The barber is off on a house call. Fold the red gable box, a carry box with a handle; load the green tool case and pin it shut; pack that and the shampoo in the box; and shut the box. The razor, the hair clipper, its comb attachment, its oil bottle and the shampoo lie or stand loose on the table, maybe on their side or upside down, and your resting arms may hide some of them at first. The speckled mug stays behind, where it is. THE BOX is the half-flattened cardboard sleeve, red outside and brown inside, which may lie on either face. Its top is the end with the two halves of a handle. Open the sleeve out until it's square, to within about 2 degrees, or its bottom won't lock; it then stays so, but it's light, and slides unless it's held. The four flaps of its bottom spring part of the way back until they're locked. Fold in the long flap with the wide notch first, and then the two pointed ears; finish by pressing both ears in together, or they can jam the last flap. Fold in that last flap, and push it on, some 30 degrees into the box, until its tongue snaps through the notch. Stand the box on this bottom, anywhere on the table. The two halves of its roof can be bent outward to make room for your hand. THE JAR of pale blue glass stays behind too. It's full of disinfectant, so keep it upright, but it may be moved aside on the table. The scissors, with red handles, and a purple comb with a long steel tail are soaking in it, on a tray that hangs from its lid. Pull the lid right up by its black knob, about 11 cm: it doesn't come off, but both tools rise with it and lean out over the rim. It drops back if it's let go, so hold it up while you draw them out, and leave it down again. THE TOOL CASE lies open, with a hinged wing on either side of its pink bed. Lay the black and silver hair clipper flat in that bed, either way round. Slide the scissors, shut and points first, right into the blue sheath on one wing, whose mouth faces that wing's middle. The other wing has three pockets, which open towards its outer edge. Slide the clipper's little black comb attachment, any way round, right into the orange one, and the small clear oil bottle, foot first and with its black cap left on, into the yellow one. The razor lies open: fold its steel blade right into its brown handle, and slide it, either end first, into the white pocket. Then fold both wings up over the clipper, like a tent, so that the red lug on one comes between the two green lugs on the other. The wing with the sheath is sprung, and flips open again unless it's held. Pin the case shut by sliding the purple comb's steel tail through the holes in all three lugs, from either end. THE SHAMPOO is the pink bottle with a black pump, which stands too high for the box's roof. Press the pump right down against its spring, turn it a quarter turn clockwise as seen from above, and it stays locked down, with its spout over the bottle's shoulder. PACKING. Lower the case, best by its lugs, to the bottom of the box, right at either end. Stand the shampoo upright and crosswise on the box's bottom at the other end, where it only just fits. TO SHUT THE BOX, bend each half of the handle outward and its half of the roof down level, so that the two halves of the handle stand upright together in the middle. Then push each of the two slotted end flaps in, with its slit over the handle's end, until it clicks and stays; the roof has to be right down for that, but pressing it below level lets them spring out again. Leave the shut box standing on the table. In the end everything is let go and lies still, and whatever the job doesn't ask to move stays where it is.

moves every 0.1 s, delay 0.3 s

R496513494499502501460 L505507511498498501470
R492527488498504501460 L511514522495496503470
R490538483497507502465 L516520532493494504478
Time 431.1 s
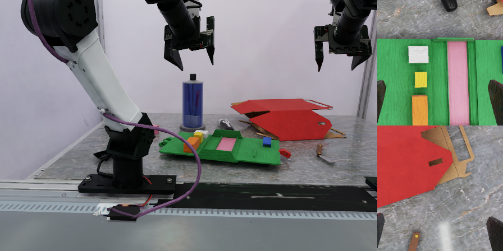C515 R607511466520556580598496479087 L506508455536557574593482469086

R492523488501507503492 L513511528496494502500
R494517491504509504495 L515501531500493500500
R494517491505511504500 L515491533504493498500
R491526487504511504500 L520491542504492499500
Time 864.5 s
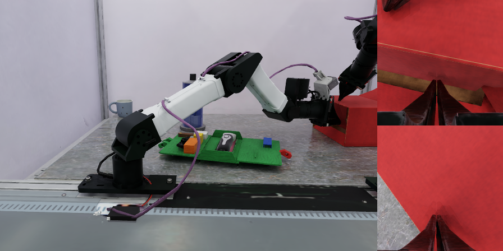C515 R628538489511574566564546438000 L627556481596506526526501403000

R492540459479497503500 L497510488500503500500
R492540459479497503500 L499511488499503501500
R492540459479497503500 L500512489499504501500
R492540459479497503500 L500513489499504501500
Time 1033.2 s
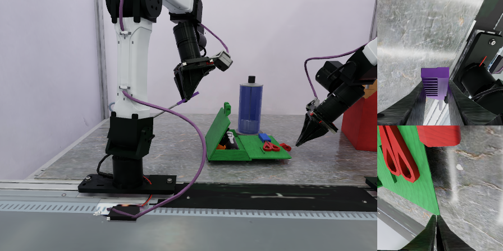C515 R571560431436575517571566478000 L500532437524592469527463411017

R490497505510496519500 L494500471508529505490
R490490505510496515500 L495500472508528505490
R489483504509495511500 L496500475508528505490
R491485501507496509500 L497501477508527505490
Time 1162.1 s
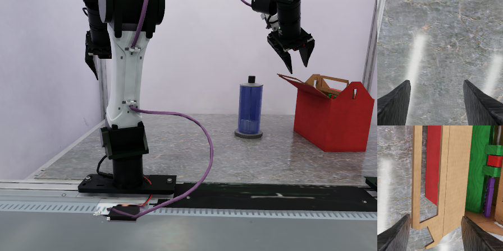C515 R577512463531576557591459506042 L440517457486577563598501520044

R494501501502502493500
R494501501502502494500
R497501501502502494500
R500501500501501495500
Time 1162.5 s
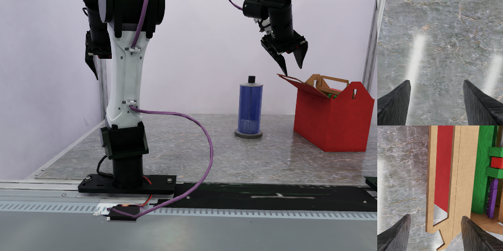C515 R574513464534575557589455505042 L440517457486577563598501520044

R502500500501501496500
R502499500502501496500
R502499501502501497500
R502499501502501497500
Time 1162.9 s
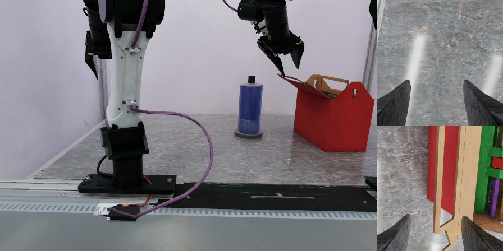C515 R573514464536574557588454505042 L440517457486577563598501520044

R501500500501501497500
hold
hold
hold
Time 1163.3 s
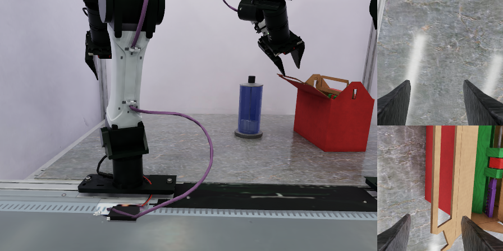C515 R573513464537573558588453504042 L440517457486577563598501520044

hold
hold
hold
R504505501
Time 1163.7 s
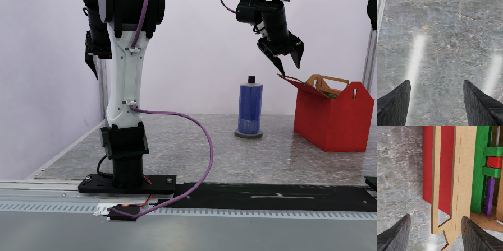C515 R573514464539572558587450503042 L440517457486577563598501520044

R508510501
R512516501
R516518501
R517513503502499503500
R518509505503499505500
R515502506503499505500
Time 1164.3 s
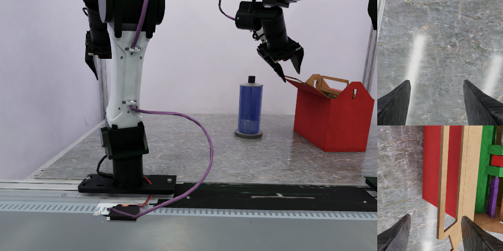C515 R575520463541572556585448505042 L440517457486577563598501520044

R511498505502499504500
R508495504502498504500
R510496502501499503500
R513490501500499506500
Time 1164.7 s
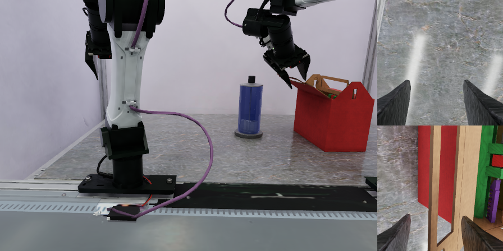C515 R579522464540572557586449503042 L440517457486577563598501520044

R516484501499499509500
R517481500499499512500
R517480499498498514500
R516481499498497515500
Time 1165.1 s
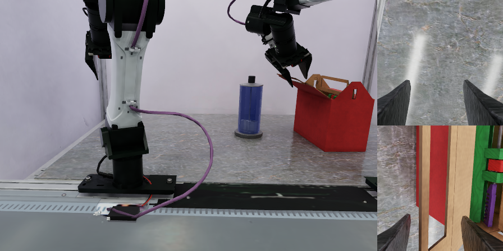C515 R581520465539572558587451503042 L440517457486577563598501520044

R515484500498497515500
R515486500498496515500
R515487500498496515500
R515488500498495515500
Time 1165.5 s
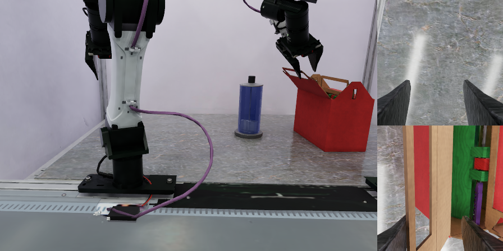C515 R587514465532575558592461501042 L440517457486577563598501520044

R515490500498495515500
R515492501499495515500
R515494501499494515500
R513496501499494515500
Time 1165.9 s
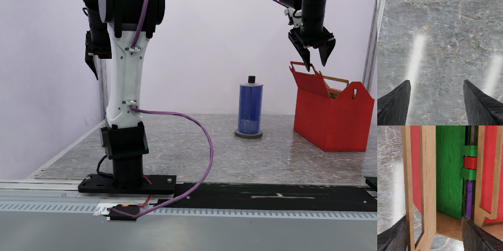C515 R593510465523579557596471500042 L440517457486577563598501520044

R510497501500494513500
R507498501500494512500
R501499501501493509500
R501499501501494509500
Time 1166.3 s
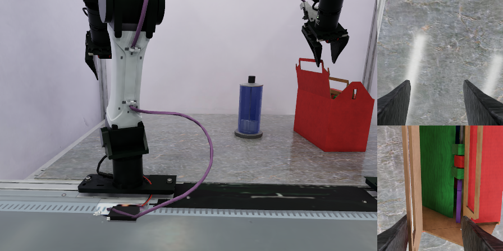C515 R600507465515582555598482500042 L440517457486577563598501520044

R501499501502494508500
R503499502502495509500
R505498502502495509500
R504498502502495508500
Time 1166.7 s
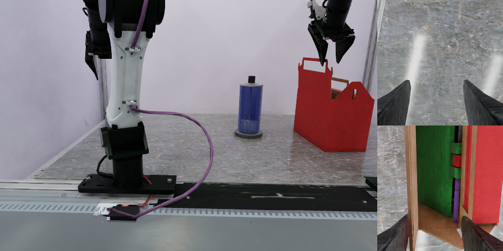C515 R602507465510583554599487501042 L440517457486577563598501520044

R501498502502495507500
R498499502503495506500
R496499502503495505500
R496498502503496504500
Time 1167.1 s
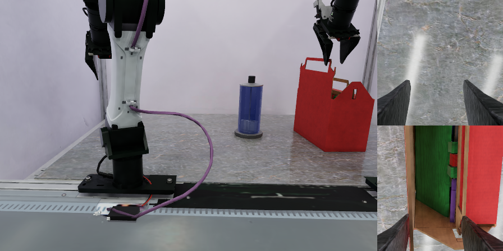C515 R605507465507584554600491501042 L440517457486577563598501520044

R497498502503496504500
R497497502504496504500
R497498502503497504500
R498498502503498503500
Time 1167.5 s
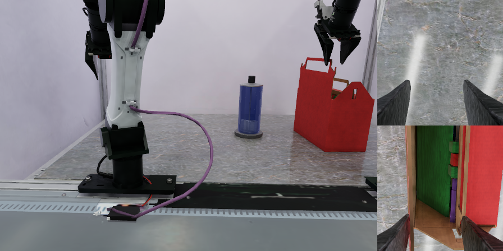C515 R605508465505584554600493502042 L440517457486577563598501520044

R498498503
R499501502
hold
hold
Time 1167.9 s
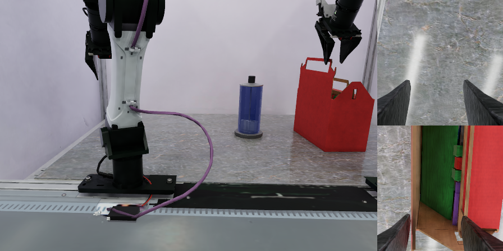C515 R604507466500582557600496505042 L440517457486577563598501520044

hold
hold
hold
R498501498499500501470
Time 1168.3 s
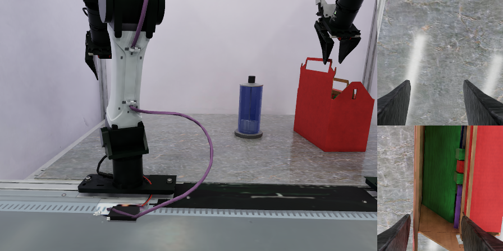C515 R604507466500582557600497505042 L440517457486577563598501520044

R495502496499500502470
R492502495499500503478
R490502494499501504500
R490500495500501504500
R489498495500501505500
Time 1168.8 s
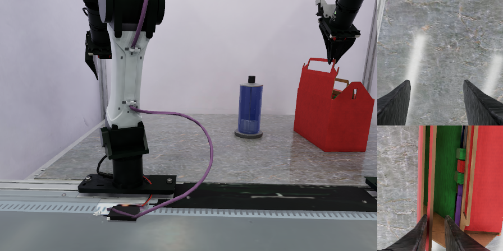C515 R604507466500582557600497506013 L440517457486577563598501520044

R487498494500500506500
R487498495500500506500
R489498495500500504488
R490498497501500503488
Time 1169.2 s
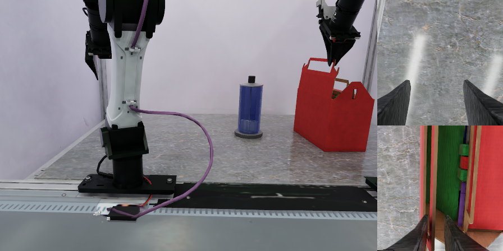C515 R603508465499583556600499504013 L440517457486577563598501520044

R491498497501500502494
R492498497
R493499497
R495499498
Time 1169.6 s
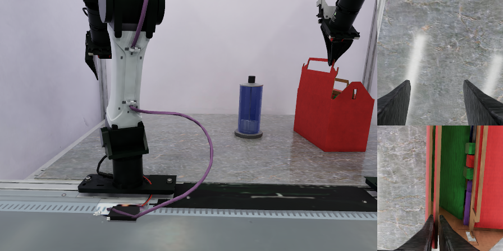C515 R602508464497583556600501504004 L440517457486577563598501520044

R498499498
R500499498
hold
hold
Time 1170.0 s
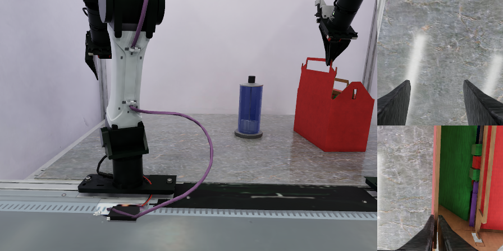C515 R600508464495582556600502505002 L440517457486577563598501520044

hold
hold
hold
hold
R507500499499500499499
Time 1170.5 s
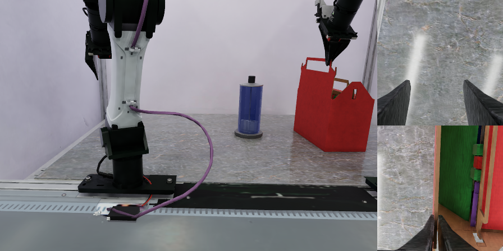C515 R600508464495582556600503504002 L440517457486577563598501520044

R513501500500500497499
R518503500500500496499
R522506500500499494499
R525509502500499493499
R526512503499499492499
R524515503499498492499
